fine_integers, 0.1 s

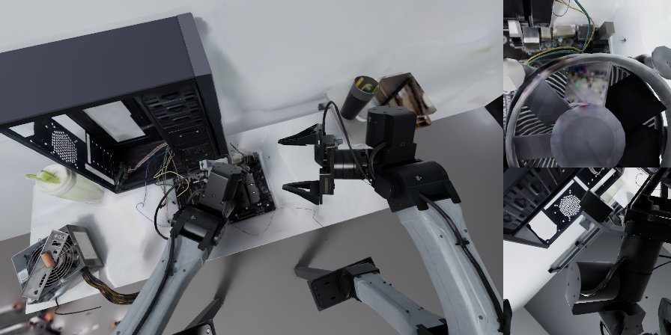R 295 -137 336, 41 87 -28, -70 11 -71, 98. L 340 -30 157, 47 -36 -81, -16 -93 33, 93. Camera 149 -10 771, 35 -12 -93, -33 -95 0
29527,-13688,33571,-15413,10427,2059,9819,33958,-2953,15724,26832,-1010,7116,9323

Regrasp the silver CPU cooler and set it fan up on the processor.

29641,-13720,33346,-15397,10528,2158,9816,34979,-4390,11661,29926,-822,6019,7452
